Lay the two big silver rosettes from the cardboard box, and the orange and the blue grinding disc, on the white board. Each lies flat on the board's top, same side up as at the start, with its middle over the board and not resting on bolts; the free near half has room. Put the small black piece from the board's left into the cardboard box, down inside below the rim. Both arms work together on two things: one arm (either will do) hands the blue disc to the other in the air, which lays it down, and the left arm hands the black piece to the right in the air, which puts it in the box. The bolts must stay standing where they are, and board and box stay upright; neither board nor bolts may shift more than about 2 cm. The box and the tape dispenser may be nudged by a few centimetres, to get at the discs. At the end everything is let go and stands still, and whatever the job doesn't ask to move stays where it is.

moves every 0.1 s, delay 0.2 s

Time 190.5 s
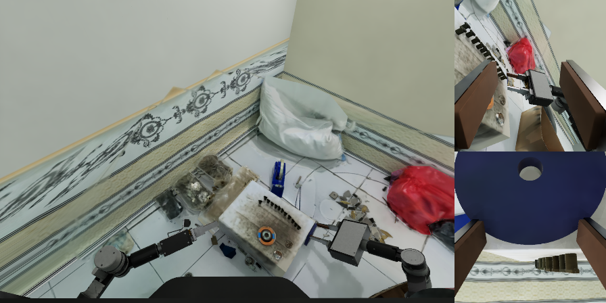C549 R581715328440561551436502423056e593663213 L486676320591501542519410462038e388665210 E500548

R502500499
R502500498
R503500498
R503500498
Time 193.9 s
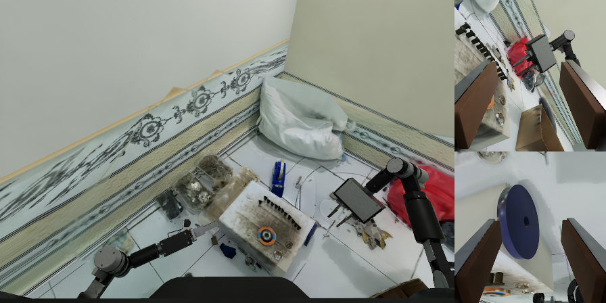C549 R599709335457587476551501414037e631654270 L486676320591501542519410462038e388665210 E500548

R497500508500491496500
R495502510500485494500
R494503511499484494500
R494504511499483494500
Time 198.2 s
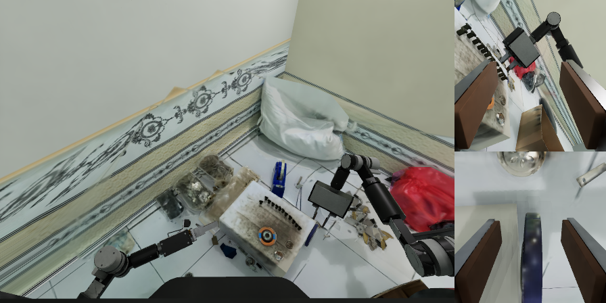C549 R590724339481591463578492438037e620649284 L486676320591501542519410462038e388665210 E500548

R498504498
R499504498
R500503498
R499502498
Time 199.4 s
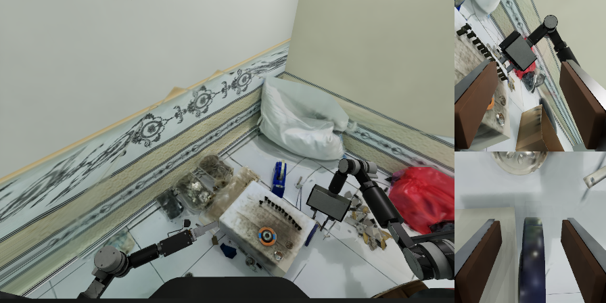C549 R589728337481591463579491439037e619650283 L486676320591501542519410462038e388665210 E500548

R500502499
R499502499
R499502499
R499502499
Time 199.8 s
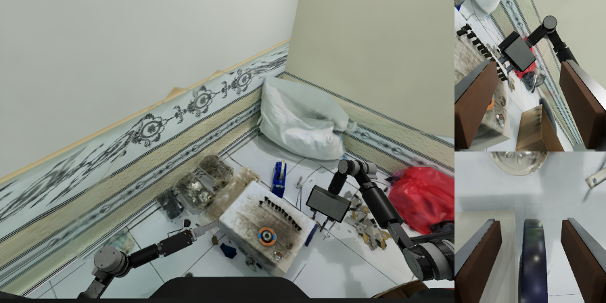C549 R589729337481591463579491439037e619650282 L486676320591501542519410462038e388665210 E500548

hold
hold
hold
hold
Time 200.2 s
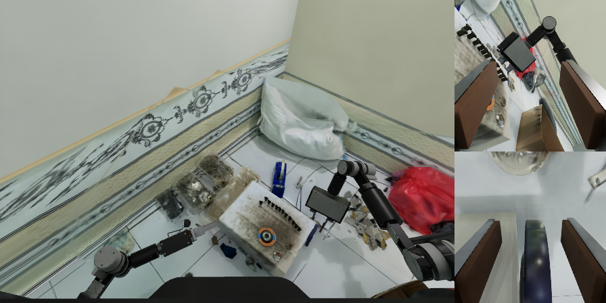C549 R588730336481591463579491439037e619650282 L486676320591501542519410462038e388665210 E500548

hold
R500500500500500500464
R500500500500500500464
R500500500500500500487
R500499500500500500488
R500499500500500500488
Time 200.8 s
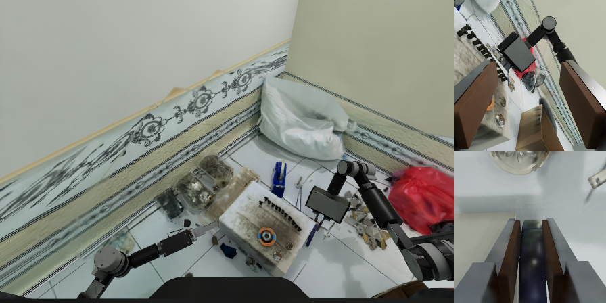C549 R588730336481591463579491439013e619651282 L486676320591501542519410462038e388665210 E500548

R500500500500500500488
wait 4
R504498499 L500500501493500496500
R508496499 L500500501487500493500
R508493498 L500499501490500495500
R508490496 L500499500493500497500
R508490496 L500500500494500498500
R508490496 L500500500494500497500e493501503
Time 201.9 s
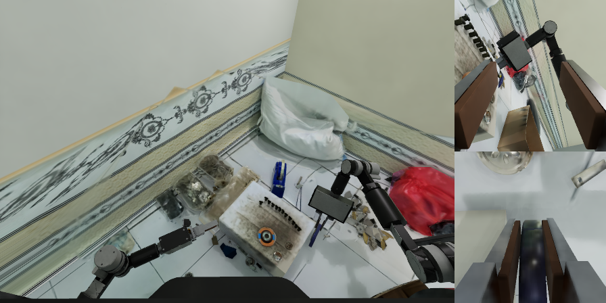C549 R591727335481591463579492439012e621651281 L486676320591501542512404476038e388665210 E500548

R507491496 L500500500495500497500e492501503
R505490497 L500500500496500498500
R503488497 L500500500496500498500
R502488497 L500500500496500498500
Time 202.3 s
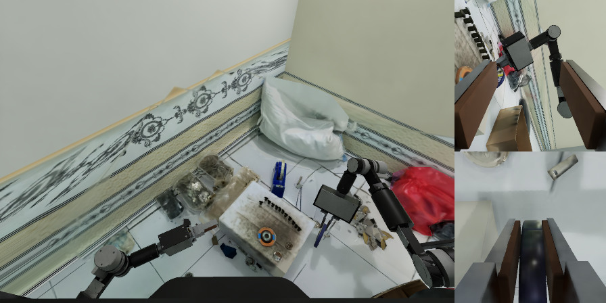C549 R594723333481591463579492439012e624652279 L486676320591501542508402484038e387665211 E500548

R502487498 L500500501496500498500
R503487498 L500500500496500499500
R503488497 L500500500496500499500
R502487497 L500500500497500498500
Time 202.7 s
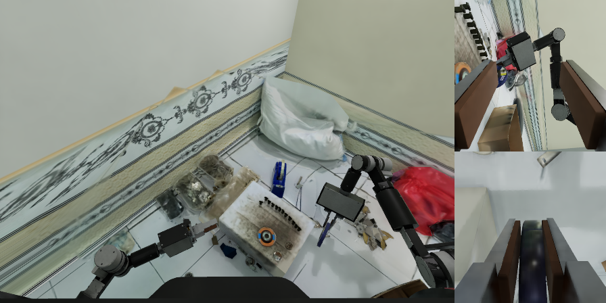C549 R595717332481591463579491439012e625652278 L486676320591501542505401490038e387665211 E500548

R502489498 L500499500497500498500
R501490498 L500500501497500499500e494500503
R499488497 L500500501497500498500e494500503
R498487497 L500500499496500498500
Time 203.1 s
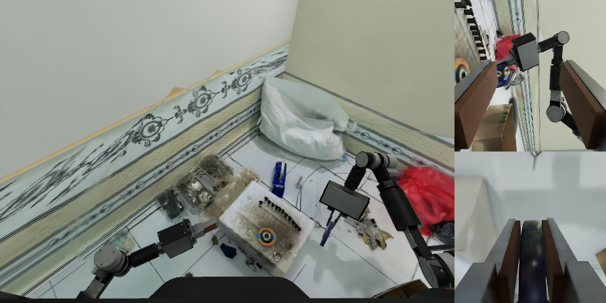C549 R596712331481591463579491439012e627652277 L486676320591501542503400495038e387665211 E500548

R499487497 L500500500496500499500
R499487497 L500500500497500498500
R499488497 L500499500497500498500
R499488497 L500500500496500499500
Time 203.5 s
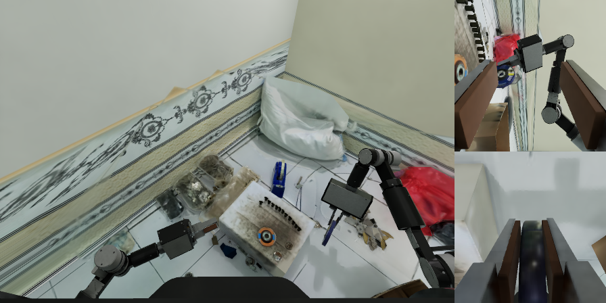C549 R595706329481591463579491439012e627652277 L486676320591501542500400501038e385665211 E500548

R499488498 L500500500496500498500
R499493499
R498494499 L500500500498500499500
R497492498
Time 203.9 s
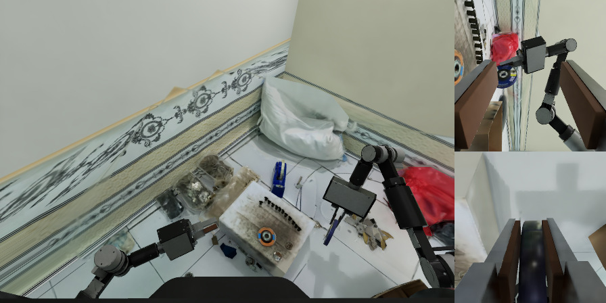C549 R595701328481591463579491439012e627652277 L486676320591500542498400506038e386665211 E500548

R496492498 L500500501498500499500
R497492498 L500500501497500499500
R498493498 L500500500498500499500
R497494499 L501500500498500499500
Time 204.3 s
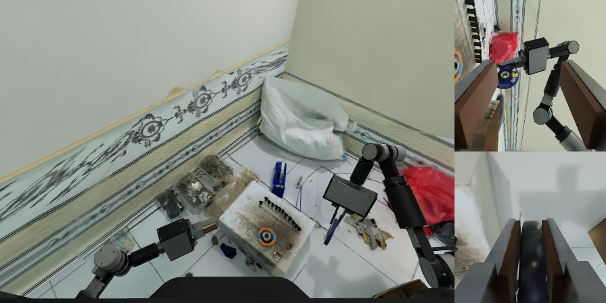C549 R594698327481591463579491439012e627652277 L486676320591501542496401510038e386665211 E500548

R497495499
R498495499 L500499500499500499500e495500501
R499495499 Le495500501
R499496499 L500500500498500500500
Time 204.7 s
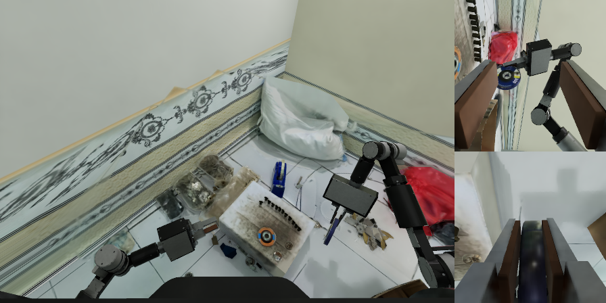C549 R593695326481591463579491439012e626652277 L486676320591501542495401512038e386665211 E500548

R498496499
R498496499
R499497500 L500500500498500499500
R499498500
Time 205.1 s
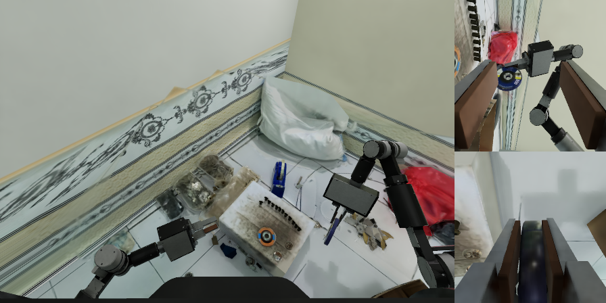C549 R592693326481591463579491439012e626652277 L486676321591501542495401513038e385665212 E500548

R499497500
R499497500
R499498500 L500500500499500499500
R499498499
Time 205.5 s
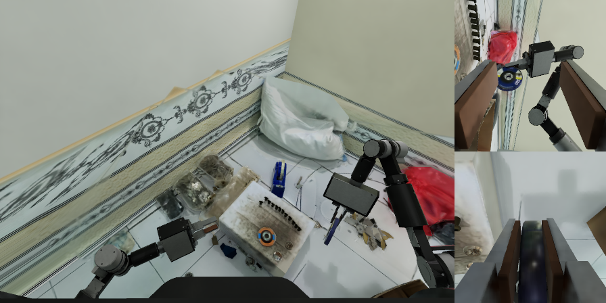C549 R592692326481591463579491439012e626652277 L486676320591501542494401515038e385665212 E500548

R499498499 L500500500499500499500
R499498500
R499498500
R499497500 L500500500499500500500
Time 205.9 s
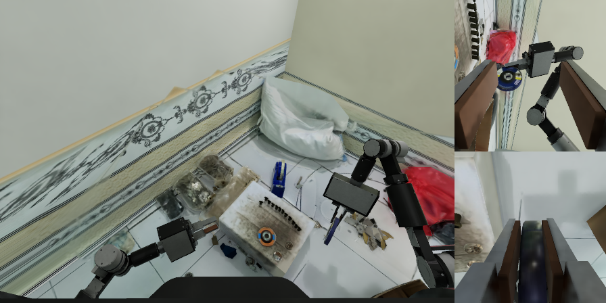C549 R591691325481591463579491439012e625652277 L486676320591500542493401516038e385665212 E500548

R499497500
R499498500 L500500500499500499500
R500498500
R500499500
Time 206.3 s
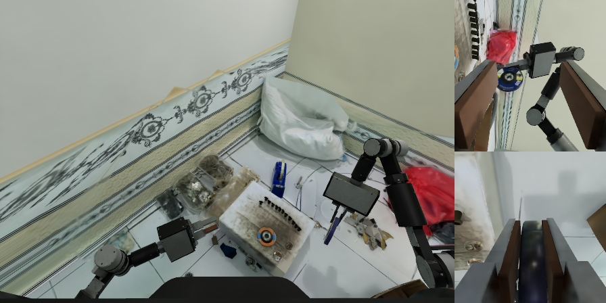C549 R591691325481591463579491439012e625652277 L486676320591500542493402517038e385665212 E500548

hold
hold
hold
R479501502505496509490e494505494
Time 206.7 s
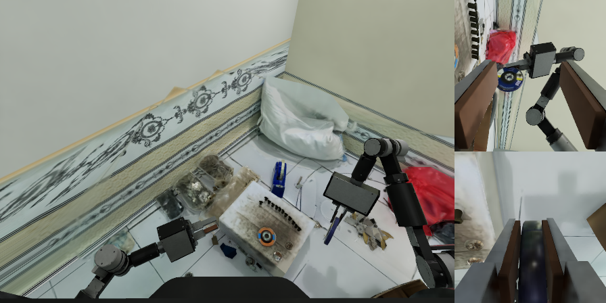C549 R591690325481591463579491439012e624652277 L486676321591500542493402517038e385665212 E500548

R433499507515489528490e481513480
R406489509521486540490e472518472
R428483505517491531490e477513477
R472491500506497512490e491505489
R496499499
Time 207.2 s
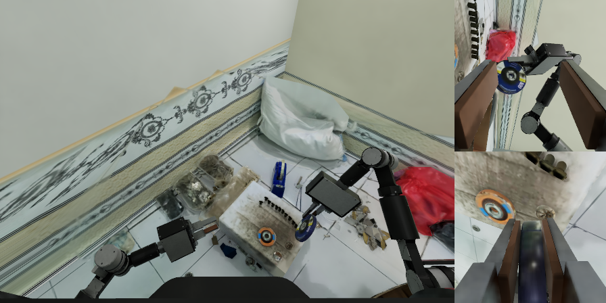C549 R563687329448583479580539455012e618657270 L486676321591500542492402517038e385665212 E500548

hold
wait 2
R496501500501500502490e499501497
R484502499504499506490e494504491
R469504498506498510490e488507483
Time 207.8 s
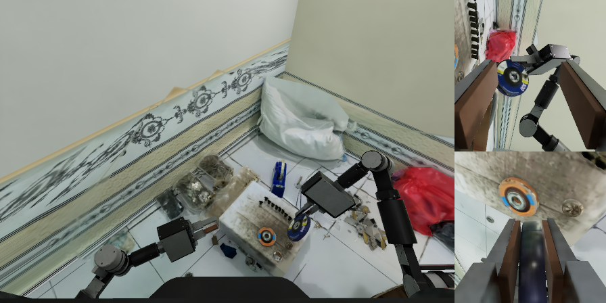C549 R558686329443580481578546458012e615658267 L486676321591500542492402517038e385665212 E500548

R456504498508499515490e483509477
R447501497511501519490e479511468
R444497497512503520490e476511463
R444492498512505521490e473509460
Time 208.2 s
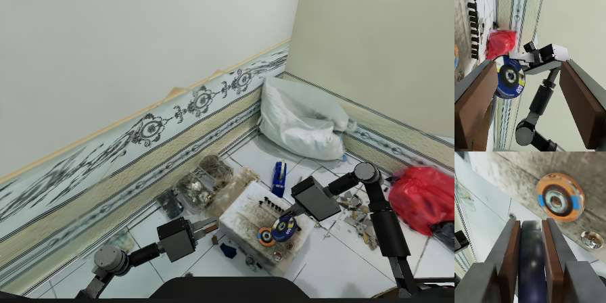C549 R542687330429569490568565465012e609661259 L486676321591500542492402517038e385665212 E500548

R448489501512508521490e471507456
R455487503512512520490e471504454
R465486505511515518490e472501453
R476488507508516515490e473498457
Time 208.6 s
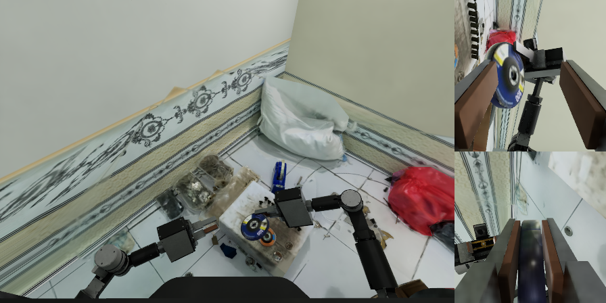C549 R521683331412547507544586475012e599665244 L486676321591500542492402517038e385665212 E500548

R485492508506516512490e475496461
R493496508504516509490e478494465
R498499506502514506490e482494471
R501500504501511504490e486494478
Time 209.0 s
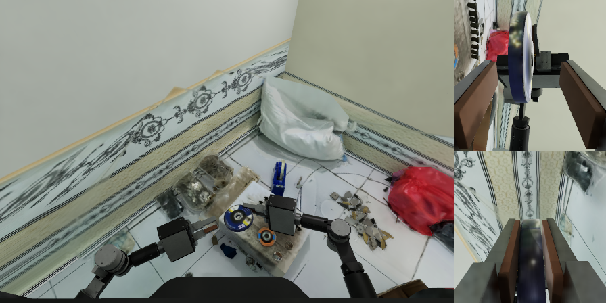C549 R510677336410520539514597482012e586664224 L486676321591500542492402517038e385665212 E500548

R501500502501506502490e492496487
Re498499496
hold
hold
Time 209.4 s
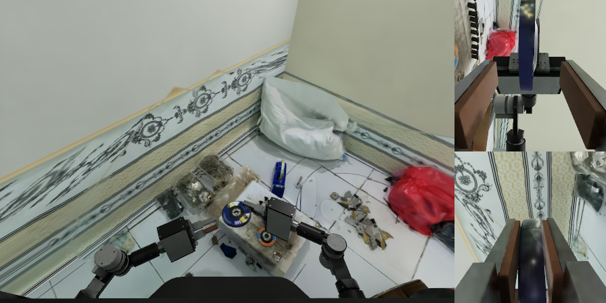C549 R510677338415515551507598483012e581662215 L486676321591500542492402517038e385666212 E500548

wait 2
L509501504e504501506
L526501512e511503518
L529500513e512503520
L514499506e505501509
L503500501
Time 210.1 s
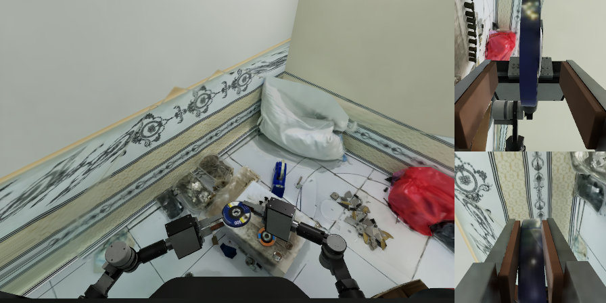C549 R510677338415515551507598483012e581662215 L493677324591501543492402517038e387666216 E500548

hold
hold
hold
L500499500500499501462
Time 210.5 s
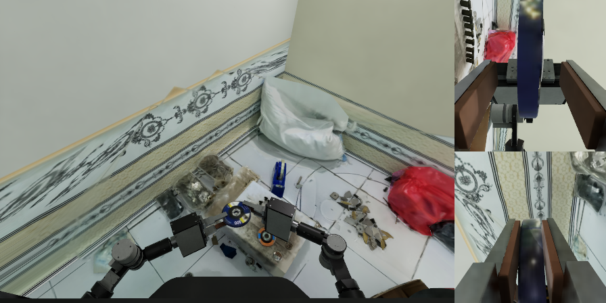C549 R510677338415515551507598483012e581662215 L495677324591500542492402517038e389666218 E500548

L500499500500499501462
L500500500500500500485
L500500500500500500487
L500500500500500500487
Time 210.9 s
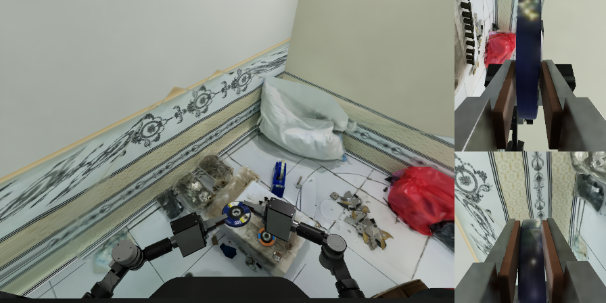C549 R510677338415515551507598483013e581662215 L495676325590501543493402517013e389666218 E500548

L500500500500500500487
hold
hold
hold
hold
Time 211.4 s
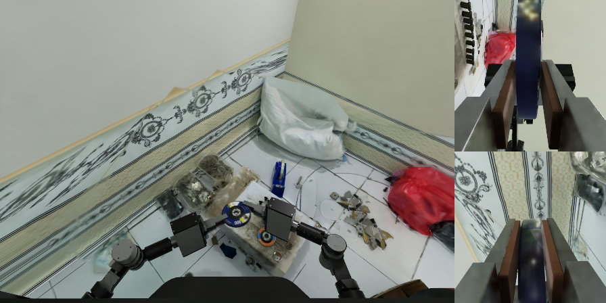C549 R510677338415515551507598483013e581662215 L495676325590501543493402517014e389666218 E500548

R500500500500500500532
R500500500500500500532
R500500500499500500516
hold
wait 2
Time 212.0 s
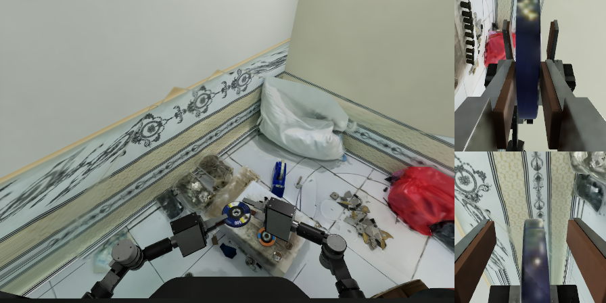C549 R510677338415515551507598483044e581662215 L495676325590501543493402517013e389666218 E500548

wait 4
R518495501e513503500
R549482502e539508501
R552480502e543507501
R524492501e520503500
R504499500
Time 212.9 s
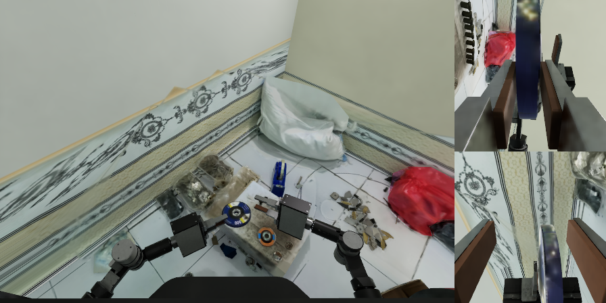C549 R520673338415515551507598482044e589664216 L495677325590501543493402517013e389666218 E500548

hold
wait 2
L501502500e500500501
L502510500501501501490e501500503
L504518499503502502490e502500506
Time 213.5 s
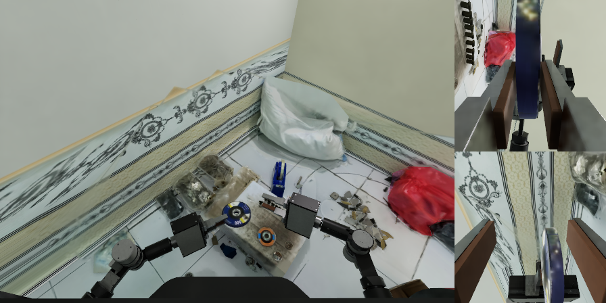C549 R526671338415515551507598482044e594665216 L495677325590501543493402517013e389666218 E500548

L506524500504502502490e503501508
L506529500504501503490e504501510
L505531501504501503490e504500511
L504531501505501502490e504500513
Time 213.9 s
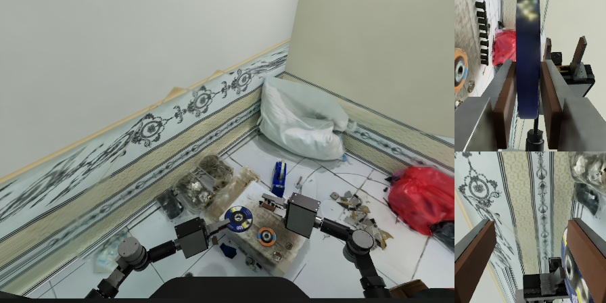C549 R526671338415515551507598482044e594665216 L497686324591502541496401512013e390667221 E500548

L502529503505499502490e504500513
L501527504505499502490e504500512
L500523504505499501490e505500512
L498518504503498501490e504500509
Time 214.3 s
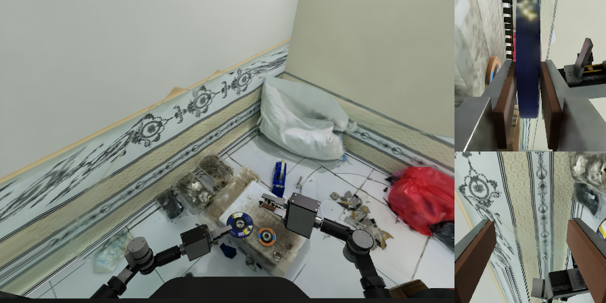C549 R526671338415515551507598482044e594665216 L499700325591502540500400504013e392667226 E500548

L498514503502498501490e502500506
L499508502e502500505
L500502501e501500502
hold
